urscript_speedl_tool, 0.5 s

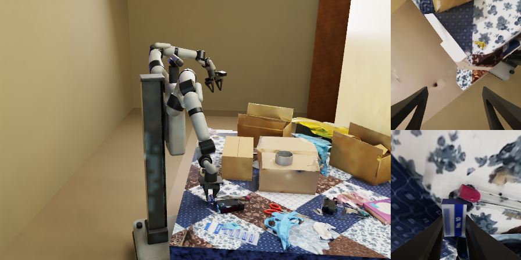R 67 857 1464, -1 100 0, 99 1 16, 27. L 139 596 2405, 25 94 -24, -71 1 -70, 70. Base. Camera 878, 0 34 94, 100 0 0

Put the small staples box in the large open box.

speedl(in_tool([-0.005, -0.003, -0.200, -0.04, -0.01, 0.03]), a=5) # right
rq_move(255) # right
speedl(in_tool([0.000, 0.000, 0.000, 0.00, 0.00, 0.00]), a=5) # left
rq_move(57) # left
set_base([0.000, 0.000, 0.000])
